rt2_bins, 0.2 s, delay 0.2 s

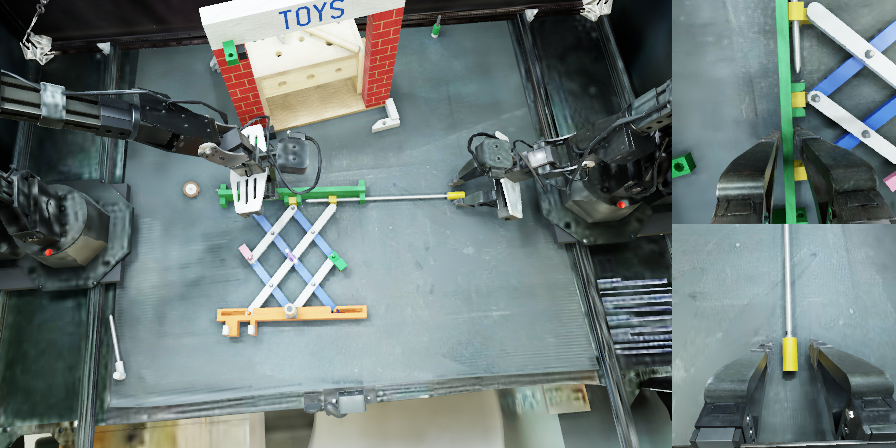R 21 -225 19, 4 73 -68, 100 -4 1, 30. L 47 108 34, -2 -34 -94, -100 6 0, 9. Camera -290 14 818, 32 -2 -95, -8 -100 -1

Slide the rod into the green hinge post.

0 128 128 128 128 128 128 127 128 128 128 128 128 128 255
